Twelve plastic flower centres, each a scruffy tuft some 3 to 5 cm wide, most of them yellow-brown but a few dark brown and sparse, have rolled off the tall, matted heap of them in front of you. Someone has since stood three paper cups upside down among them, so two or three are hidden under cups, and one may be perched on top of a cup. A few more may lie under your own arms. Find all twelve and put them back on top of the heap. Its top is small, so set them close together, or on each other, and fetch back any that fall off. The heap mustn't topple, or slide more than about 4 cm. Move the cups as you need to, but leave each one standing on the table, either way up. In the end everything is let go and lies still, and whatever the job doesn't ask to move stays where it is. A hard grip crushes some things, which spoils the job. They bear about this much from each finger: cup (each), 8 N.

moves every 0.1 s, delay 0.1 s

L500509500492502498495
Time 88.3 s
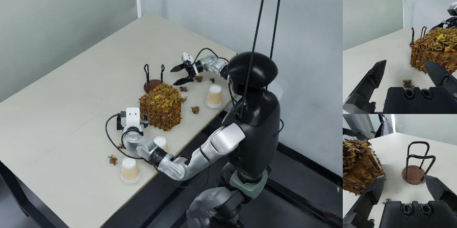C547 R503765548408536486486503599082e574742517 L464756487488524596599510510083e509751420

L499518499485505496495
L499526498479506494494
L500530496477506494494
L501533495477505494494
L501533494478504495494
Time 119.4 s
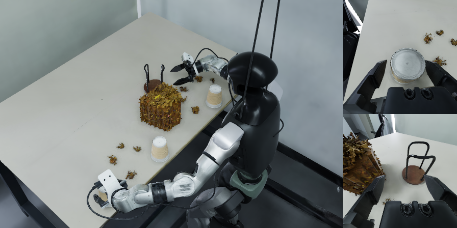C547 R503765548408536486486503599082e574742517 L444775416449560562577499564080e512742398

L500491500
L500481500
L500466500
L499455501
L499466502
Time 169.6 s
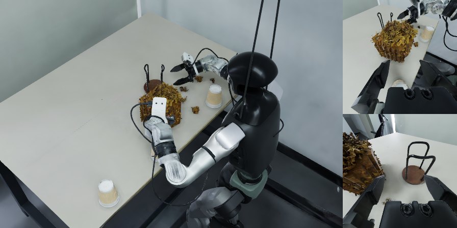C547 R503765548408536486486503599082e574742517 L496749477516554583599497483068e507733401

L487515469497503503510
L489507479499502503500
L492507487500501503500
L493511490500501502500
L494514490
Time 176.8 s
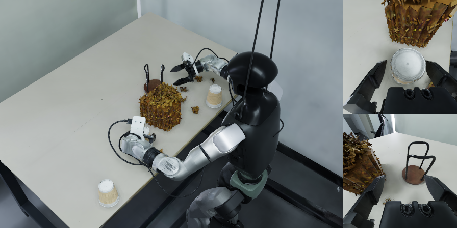C547 R503765548408536486486503599082e574742517 L476775478519559578597499478080e504743414

L500467500
L500457500
L500468500
L501485501
L500496500
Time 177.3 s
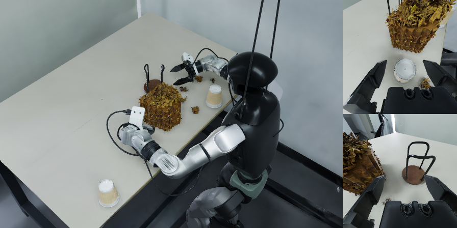C547 R503765548408536486487503599082e574742517 L476763478518560578597500477080e502738413

L499497500
L499497500
L499497500
L499497500
hold
hold
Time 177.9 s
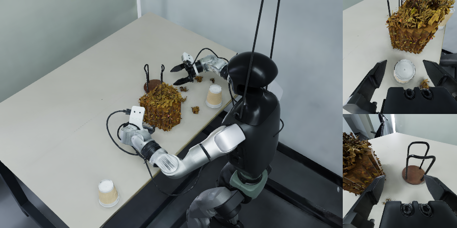C547 R503765548408536486487503599082e574742517 L476763478519559578597499477080e503737412

hold
L507494489500500500495
L515489478500501500495
L522491470501502500494
L525495471503503500494
L523497473504503500494
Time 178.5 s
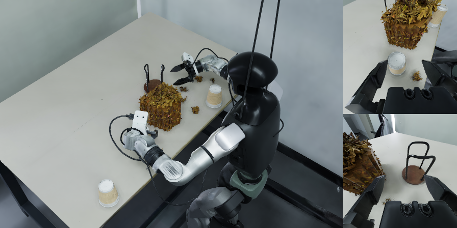C547 R503765548408536486487503599082e574742517 L481762469520560577597497477074e506736404

L520506481504503502494
L518516488503502502494
L516523492502501502494
L510517495501501502494
L504517499501501502494
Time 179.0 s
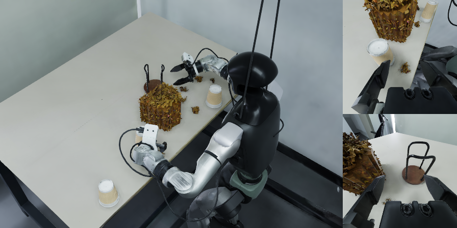C547 R503765548408536486487503599082e574742517 L490768461522558578597497475064e513736394

L501518500500500502494
L502523499499500500494
L502521498498500500494
L502519498498500499494
L502516498
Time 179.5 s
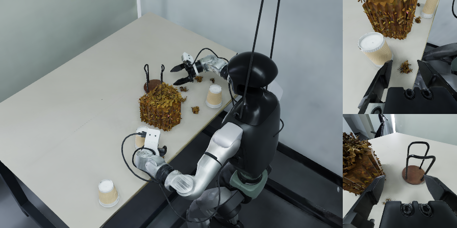C547 R503765548408536486487503599082e574742517 L490774461521557579597499474054e514740395

L502514499
L502513499
L502513499
L503513498
L503510498
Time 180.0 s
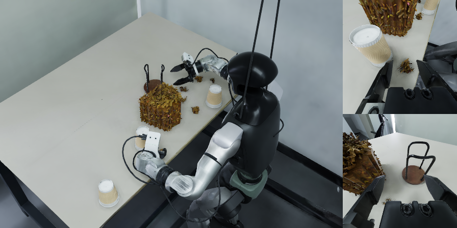C547 R503765548408536486487503599082e574742517 L490778462521558579597499475051e515742396

L502507498
L502506498
L502505498
L503505498
L503505498
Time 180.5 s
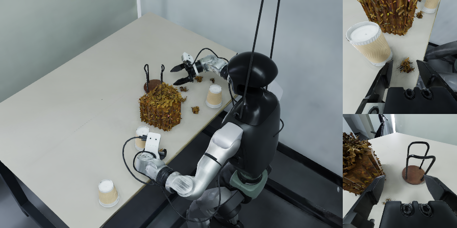C547 R503765548408536486487503599082e574742517 L490779462521558579597499475051e515743396

L502504498
L501503499
L501502499
hold
hold
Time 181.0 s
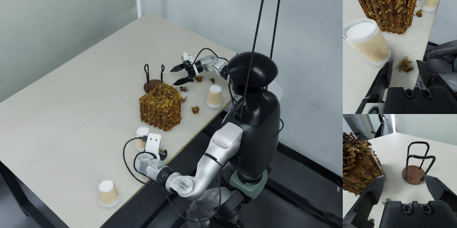C547 R503765548408536486487503599082e574742517 L491780461522558578597498474051e515743396

hold
hold
L501511500500500501495
L502522500500500501495
L501525499499500500494
L500521499499500500494
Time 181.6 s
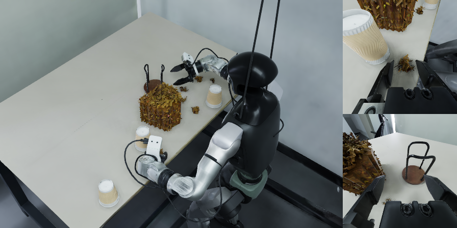C547 R503765548408536486487503599082e574742517 L492784461521558579597499475047e516745397

L500511499499500501494
L500505500500500500494
L500501500500501500494
L501501499499501500494
L501501499499501500494
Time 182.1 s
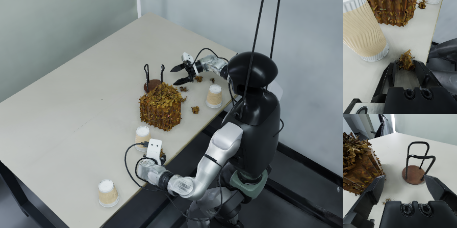C547 R503765548408536486487503599082e574742517 L491788461521558579597499475037e516747398

L501501500499500500494
L501501500499500499494
L501501500500500499494
L501501499500500499494
L501501499500500500494
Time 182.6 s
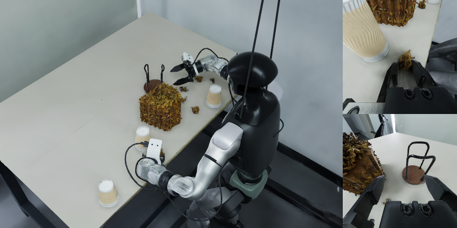C547 R503765548408536486487503599082e574742517 L491788461521558578597499475027e516747398

L500501499500500500494
L500501499500500500494
L500501499499500500494
L500501500499500500494
L500501500500500499495
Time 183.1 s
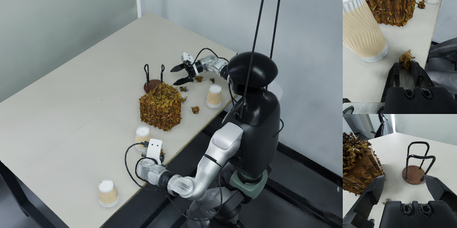C547 R503765548408536486487503599082e574742517 L492788461521558579597500474021e516747398

L500500500500500499507
L500497500
L500494500
L500486500
L500478501
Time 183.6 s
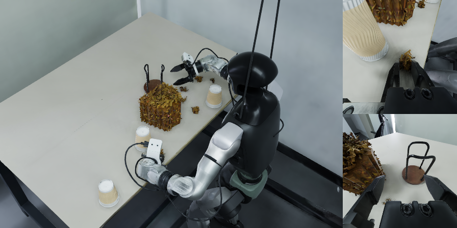C547 R503765548408536486487503599082e574742517 L492788461522560577597498474021e516746398

L498468503
L497462505503500502500
L497471505503499502500
L498482505503499501500
L498491504504500501500
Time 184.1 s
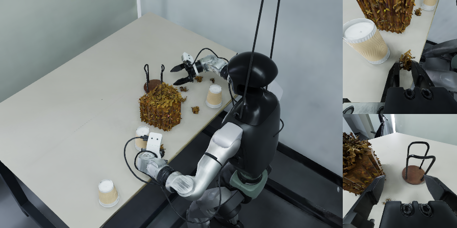C547 R503765548408536486487503599082e574742517 L492779460522561576597497474021e515741395

L497492503503500502500
L496492503503500502500
L497493503503500502500
L498494502
L498496502
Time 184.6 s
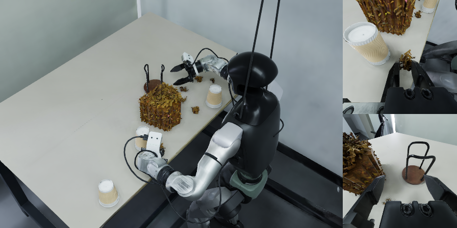C547 R503765548408536486487503599082e574742517 L492778461522559578597498475021e515741395

L499498501
hold
hold
L500487510501498499500
L501474519503496499500
L503460530505494498500
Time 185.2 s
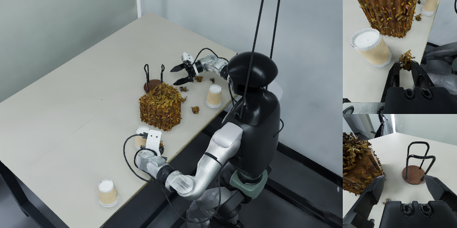C547 R503765548408536486487503599082e574742517 L491774463520558579597499476021e514740395

L503453535507492498500
L503450538508492497500
L504451538507492497500
L505455541505492497500
L506461543503491497500
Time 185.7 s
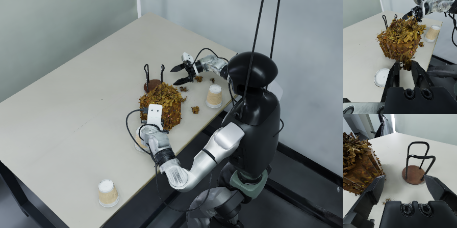C547 R503765548408536486487503599082e574742517 L491751480511546588599502487021e508738402

L508476540498492496500
L508487536495493497500
L507493533494494498500
L503499521495496498500
L504501523494495499500
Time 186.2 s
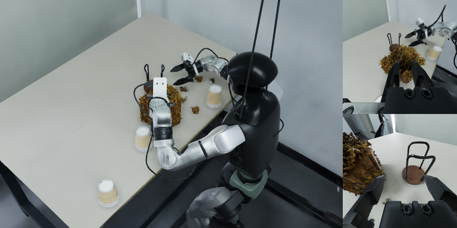C547 R503765548408536486487503599082e574742517 L494738498504544590600500496021e500736421

L504499529494494500500
L509495538494495500500
L503501524494495500500
L504510524494495500500
L506514527495494500500
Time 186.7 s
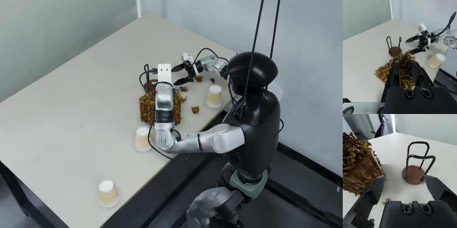C547 R503765548408536486487503599082e574742517 L496736510497549587600499503021e500733436

L510514532496495501500
L503510521496496502500e504495516
L500513511497497503500e501499504
L501515505499498502500
L506517504500499501500
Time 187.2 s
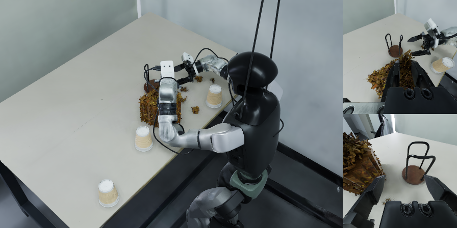C547 R503765548408536486487503599082e574742517 L498742518492553584599498510021e502734443

L506513504
L505509504500500502500
L503507503
L503507501
L503507501
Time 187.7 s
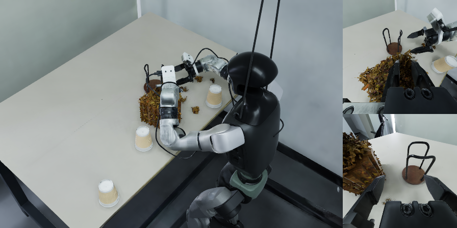C547 R503765548408536486487503599082e574742517 L499747519492554584599497511021e503738442

L503507500500501503500
L502506500500500503500
L502505500499500503514
L501502501500501502511
L502500502500501502506
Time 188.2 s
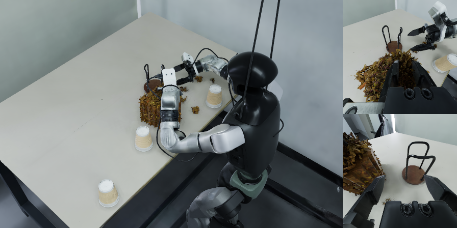C547 R503765548408536486487503599082e574742517 L500750518491554584599498512029e503740441

L502500502
L502500502
L502500502
L502500502
hold
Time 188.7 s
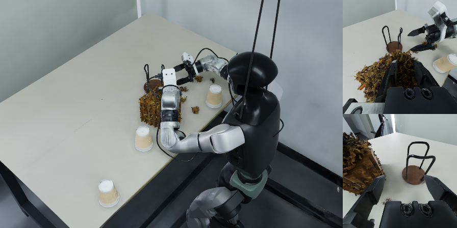C547 R503765548408536486487503599082e574742517 L500750518491553584599498512032e503740441

hold
hold
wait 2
R508509505501502493495 L500491500
R517518509503505485495 L500481500
R524524511503507479494 L492475490502499500500
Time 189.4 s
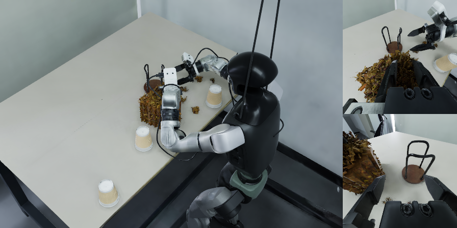C547 R505766548409540487488503599080e574742518 L500749519491554584599501511032e503739441

R526525510503507478494 L484474480503497499500
R518516507502505485494 L486482482503498499500
R514517505501504488494 L487488480503499499506
R512520504501505488494 L482493474503498499506
R514524505501505486494 L477495468504497499500
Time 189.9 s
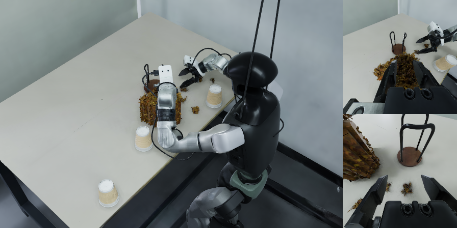C547 R512774551420560495496502600070e578743518 L494741512487552585599501514035e501736437

R510517504501504490494 L480494468504498499507
R506509502501502495494 L479493468504497500507
R503503502501501498494 L479491468504497500500
R502501501500500499494 L479491467503496500507
R502502501500501499494 L479491467502495500507
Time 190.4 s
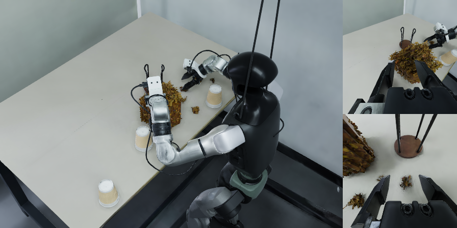C547 R515779552426568498499502600060e578743518 L484741497484550585598500519044e500735422

R502502501500501499494 L480491469502495500500
R501501501500501500494 L487492479502497500500
L489492482502498500500
L489494483
L487495481501497500500
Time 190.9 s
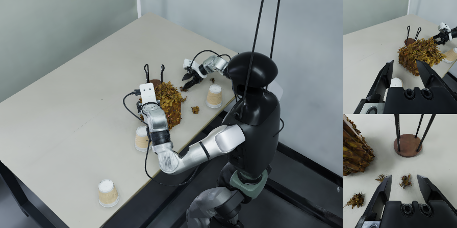C547 R515779552427568499500502600052e578743518 L479739486481550584597499522049e501733413

L489495485502497500500
L490495487502497500500
L491495489501497501500
L491495490
L492496490
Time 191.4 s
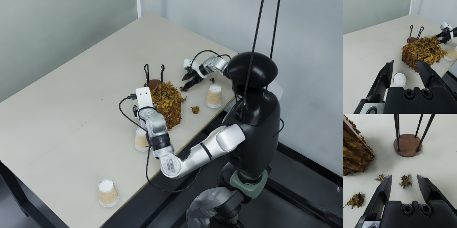C547 R515779552427568499500502600052e578743518 L476738481480550584597499524049e502731408

L491497489
L492497490
L493497493
L495497496
L495497497
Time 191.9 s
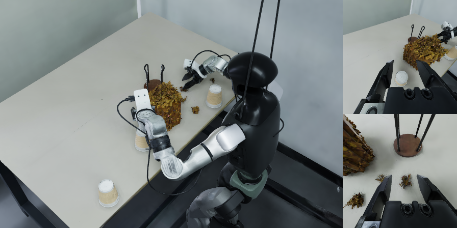C547 R515779552427568499500502600052e578743518 L475738478479550584597499524049e503731406

L495497496
L495498496
L497498498
L498499499
hold
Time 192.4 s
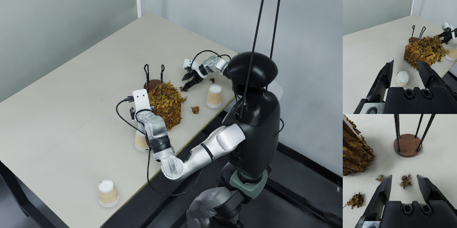C547 R515779552427568499500502600052e578743518 L474737478478549584597499525049e503730406

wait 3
R501508502500500500495
R502514503500500500495
R503518504500500499494
R503515504501500499495
R502512504
